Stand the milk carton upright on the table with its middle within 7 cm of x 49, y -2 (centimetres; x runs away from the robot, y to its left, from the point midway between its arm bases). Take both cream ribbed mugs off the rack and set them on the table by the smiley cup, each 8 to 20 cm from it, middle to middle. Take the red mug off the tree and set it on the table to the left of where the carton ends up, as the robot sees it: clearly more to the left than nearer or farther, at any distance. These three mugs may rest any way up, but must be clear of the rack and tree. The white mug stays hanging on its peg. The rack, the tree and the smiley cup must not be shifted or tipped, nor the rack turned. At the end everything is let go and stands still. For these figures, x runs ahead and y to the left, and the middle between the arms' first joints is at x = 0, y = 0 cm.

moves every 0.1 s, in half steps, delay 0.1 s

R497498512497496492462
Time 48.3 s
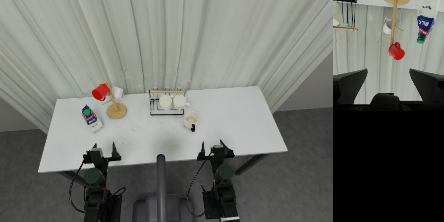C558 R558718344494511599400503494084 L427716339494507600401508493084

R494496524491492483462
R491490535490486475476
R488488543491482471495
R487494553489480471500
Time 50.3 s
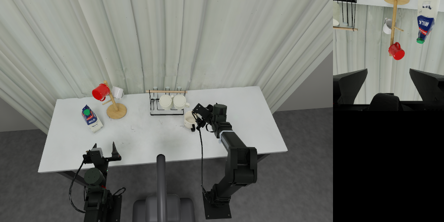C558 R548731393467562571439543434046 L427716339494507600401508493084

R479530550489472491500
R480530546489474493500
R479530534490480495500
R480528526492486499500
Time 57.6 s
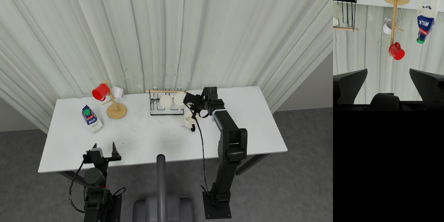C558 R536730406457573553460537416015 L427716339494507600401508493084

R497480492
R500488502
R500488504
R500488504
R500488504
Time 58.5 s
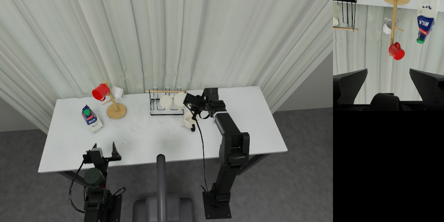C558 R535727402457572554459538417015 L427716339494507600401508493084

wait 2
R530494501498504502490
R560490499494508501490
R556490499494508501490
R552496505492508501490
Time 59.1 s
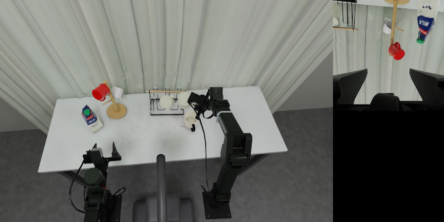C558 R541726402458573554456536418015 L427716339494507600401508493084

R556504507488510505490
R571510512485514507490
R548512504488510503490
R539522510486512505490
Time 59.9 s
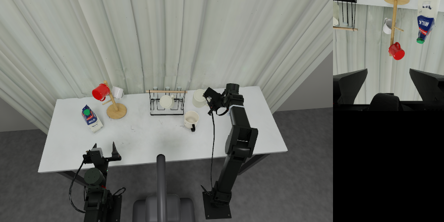C558 R564731408463578551438520424015 L427716339494507600401508493084

R522566522483520509490
R518568524485520507490
R512572523486520505490
R508576523488520505490
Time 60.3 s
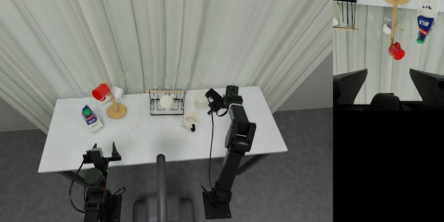C558 R567743412464580547428508431015 L427716339494507600401508493084

R505552514492512503490
R501544512494508501490
R501544510496508500490
R499550508494508499490
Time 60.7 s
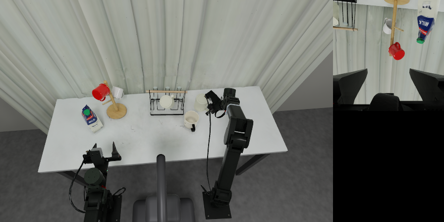C558 R568753414465582546422502437015 L427716339494507600401508493084

R500546504494506499490
R500534502496504500490
R502528502
R502526500
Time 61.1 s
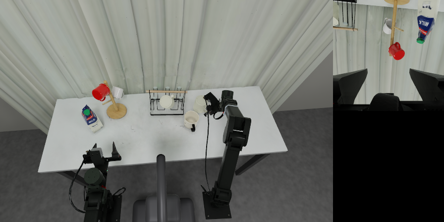C558 R567759415466582546420501440015 L427716339494507600401508493084

R500528498
R500528496
R500528498
R500528498
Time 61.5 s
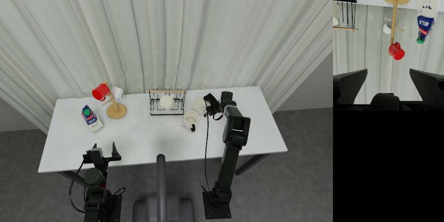C558 R567762416466582546420501440015 L427716339494507600401508493084

R500524498
R500518496
R500514496
R500512496
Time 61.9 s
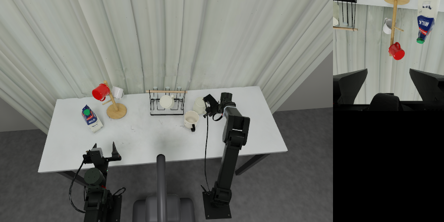C558 R567764416466582546420501440015 L427716339494507600401508493084

R502512498
R500512498
R500508498
hold
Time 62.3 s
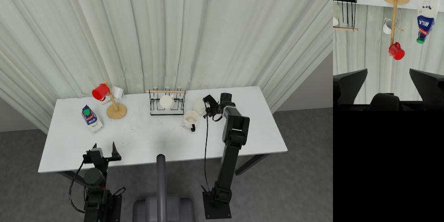C558 R567765415466583545420500440015 L427716339494507600401508493084

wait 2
R500502500498500500532
R500502498498500500532
R502502498498500500524
R502502498498500500505
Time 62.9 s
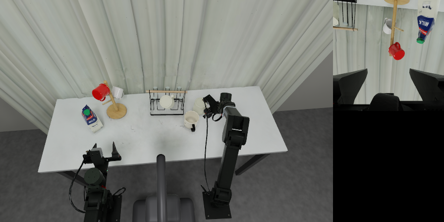C558 R567765415467583545420500440043 L427716339494507600401508493084

hold
hold
hold
hold
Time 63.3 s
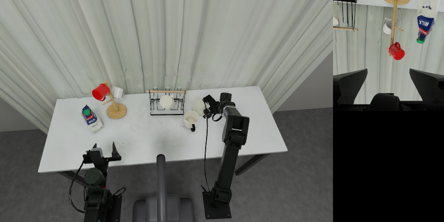C558 R567766415467583544420500440045 L427716339494507600401508493084

hold
R509478487
R518456476
R523428470
R521416470
R508448477
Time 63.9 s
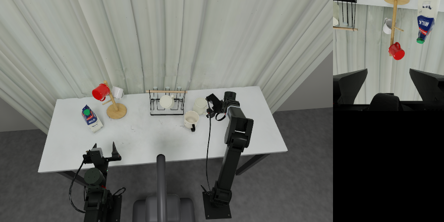C558 R571757412468583545419501441045 L427716339494507600401508493084

R497480488
R493498493
R492498495
R492498497
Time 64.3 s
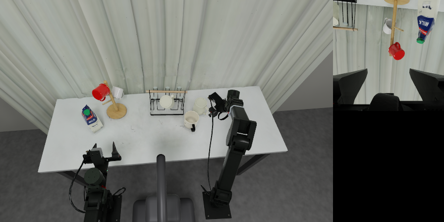C558 R573752410468584545419500441045 L427716339494507600401508493084

R494498497
R496496500
R496498500
R498498500
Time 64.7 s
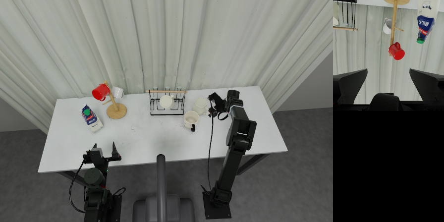C558 R572752409467583544420500440045 L427716339494507600401508493084

hold
hold
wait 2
R472496498507502493538
R442494495511502485538
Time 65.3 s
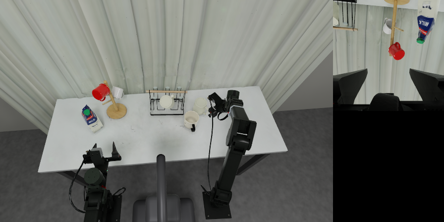C558 R571752409467583545420500440053 L427716339494507600401508493084

R449492504511502487523
R455492504513504487505
R456496498515508485500
R434492498519506486500
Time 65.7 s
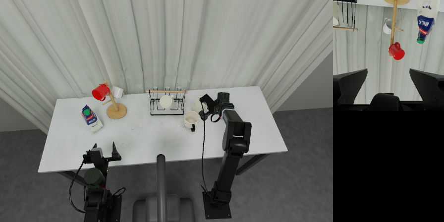C558 R562751407472582549421509439083 L427716339494507600401508493084

R430488502523506488500
R435488504525510490500
R435486504527512490500
R463488507519510494500
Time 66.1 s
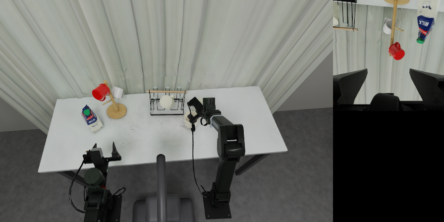C558 R545750405479577560422525442083 L427716339494507600401508493084

R463486509520510498500
R453488506522512498500
R429486504526510500500
R457484508520508502500
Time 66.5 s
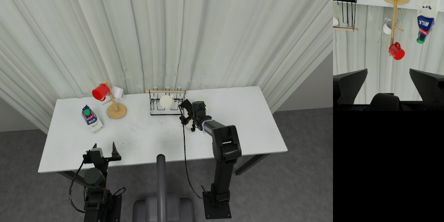C558 R534749405483570570421533448083 L427716339494507600401508493084

R463482511522512504500
R451486512528514506500
R435488508530510507500
R435488512529512511500
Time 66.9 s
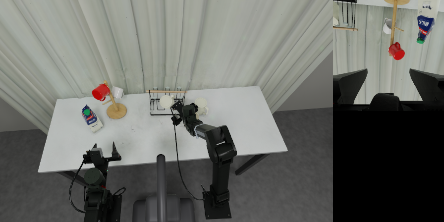C558 R525747405484560578419538454083 L427716339494507600401508493084

R444488515529514513500
R451490514525512514500
R475492512515510509500
R486496519511510509500
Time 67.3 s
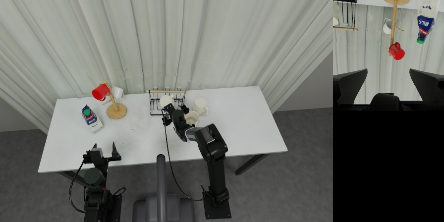C558 R511746406483545587416539463083 L427716339494507600401508493084

R486498527511508507500
R486502525511508507500
R484500521509506507500
R490498519507506507500
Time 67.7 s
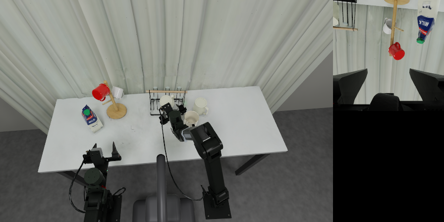C558 R508747409483541590414538466083 L427716339494507600401508493084

R492498517508506505500
R495500516508506505500
R493500513506506505500
R493500513506506505500
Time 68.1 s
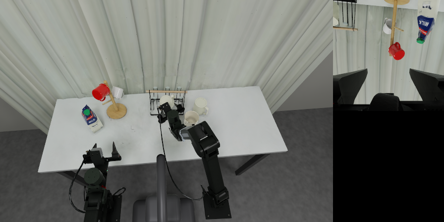C558 R505747411482537591413537468083 L427716339494507600401508493084

R497500512506506505500
R501500508504506504500
R505498507502506502500
R506498505502506502500
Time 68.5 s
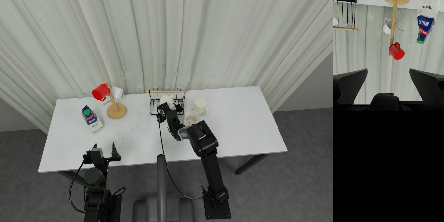C558 R503748413482535592412536469083 L427716339494507600401508493084

R506500505502506502500
R506498505502506502500
R504498502
hold
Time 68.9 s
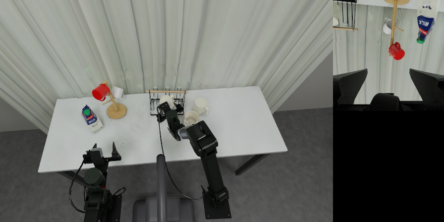C558 R504747413484535592411536471083 L427716339494507600401508493084

hold
hold
hold
R497508516
R493514532500498500500
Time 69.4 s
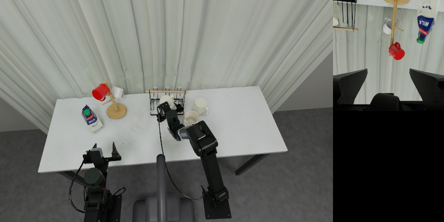C558 R504747413484534593411536472083 L427716339494507600401508493084

R495516536
R497516530
R496514522
R499510512
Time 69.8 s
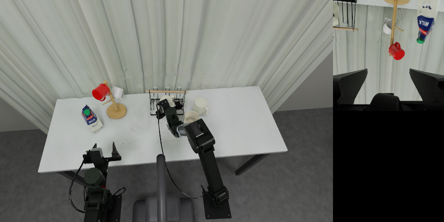C558 R503749420484533593411535472083 L427716339494507600401508493084

R499508510
R499508512
R499510514
R499512514
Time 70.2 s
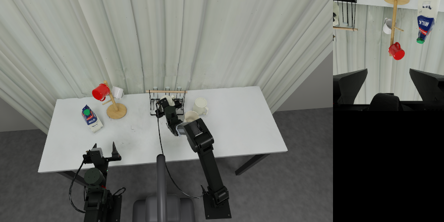C558 R502750422484533593410535472083 L427716339494507600401508493084

R497512514
R497510510
R500508504
R500504500
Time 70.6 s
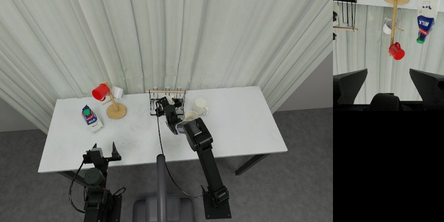C558 R502751425484533593410535472083 L427716339494507600401508493084

R500504500
R500504500
hold
hold
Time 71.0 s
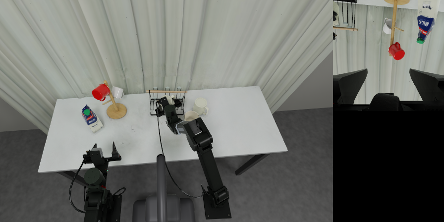C558 R502751425484534593411535472083 L427716339494507600401508493084

hold
hold
hold
R500500500500498500460
R500500500500498500460
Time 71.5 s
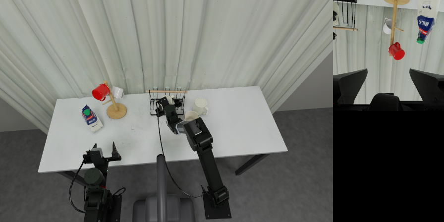C558 R502752425484534592411535471083 L427716339494507600401508493084

R498500500500500500460
R500500500500500500460
R502500500500500500460
hold
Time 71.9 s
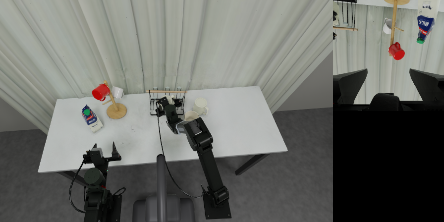C558 R502752425483534592411535471082 L427716339494507600401508493084

hold
R498486496500502500490
R499472492500504502490
R498454482502508504490
R496438474503512508490
R497430470505514509490
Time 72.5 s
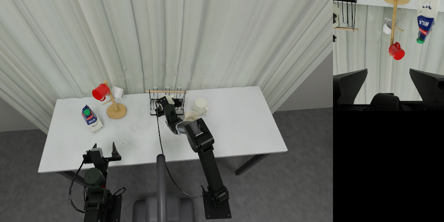C558 R502749423484536592411535471082 L427716339494507600401508493084

R499428468505514509490
R499432464503510506490
R500434460502506504490
R499452466
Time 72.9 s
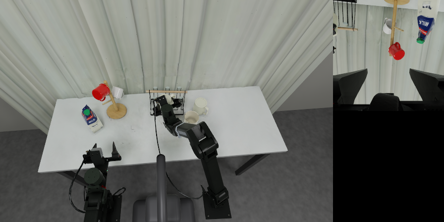C558 R500736416488533594408533477082 L427716339494507600401508493084

R500470474
R504484480
R503482484
R503478486
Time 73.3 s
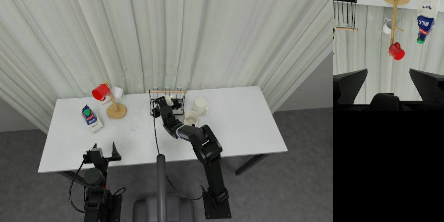C558 R500732411489534593408533477082 L427716339494507600401508493084

R501478486
R501480486
R501482488
R503486492
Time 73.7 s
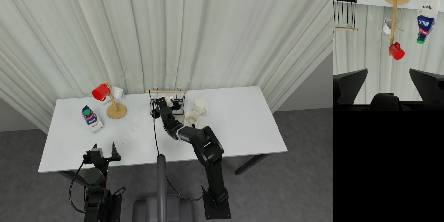C558 R499730408489534593408533477082 L427716339494507600401508493084

R504488498
R504488500
R504486500
R504486500
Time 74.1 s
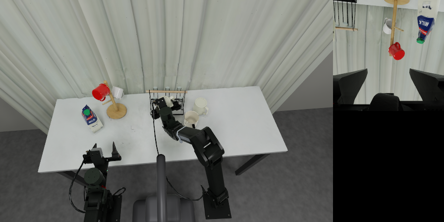C558 R499730408489534593408533477082 L427716339494507600401508493084

R502490500
R502494500
hold
hold
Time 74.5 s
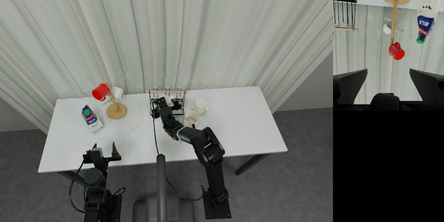C558 R500728408490533594408532479082 L427716339494507600401508493084

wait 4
R510512479492496501490
R520524460482492504490
R525536446475490506490
R527544442473490506490
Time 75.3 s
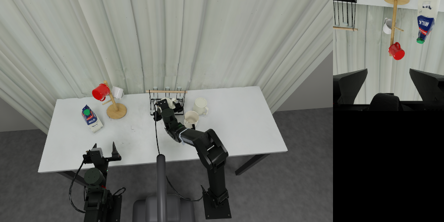C558 R502730403487538592408529475082 L427716339494507600401508493084

R523540448476490504490
R523540450476492504490
R527544446475492506490
R527546446475492506490
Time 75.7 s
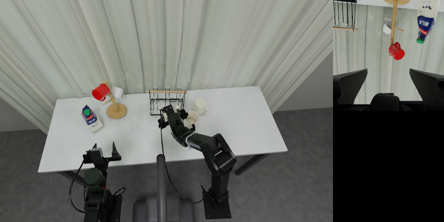C558 R507736394482549585408523468082 L427716339494507600401508493084

R529548448477494506490
R529550448477494506490
R528550452477494506490
R528552456477494508490
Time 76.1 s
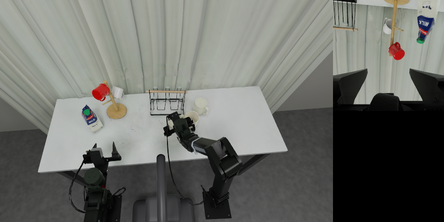C558 R514746383478561576409514462082 L427716339494507600401508493084

R528554458479496510490
R525550462481496510490
R514544475485496509490
R505540484490496505490
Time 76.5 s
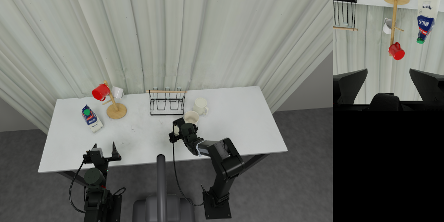C558 R520756375474569567408504460082 L427716339494507600401508493084

R503538488494496503490
R503530490496498504490
R501518494
R498516498
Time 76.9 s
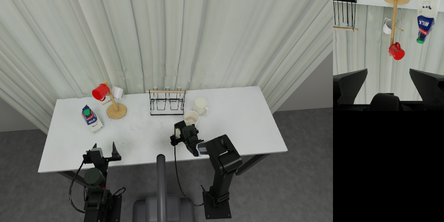C558 R521762373472571564409501459082 L427716339494507600401508493084

R498518498
R498520496
R498518496
R498520496
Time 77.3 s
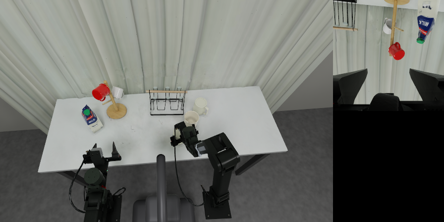C558 R522764373472571565409501459082 L427716339494507600401508493084

R498518496
R498512496
R499510494
R501512492
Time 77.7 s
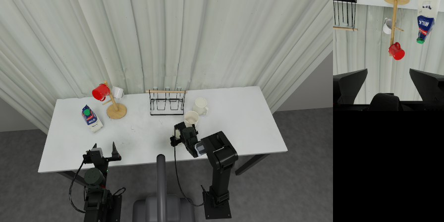C558 R521765374471570565409501459082 L427716339494507600401508493084

R501512492
R501510492
R503510492
R503510492
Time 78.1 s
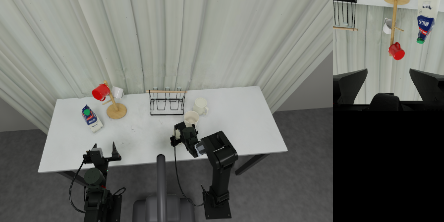C558 R521765374471570565409500459082 L427716339494507600401508493084

R501510492
R501508494494498499514
R501508492
R501508492
R500496502
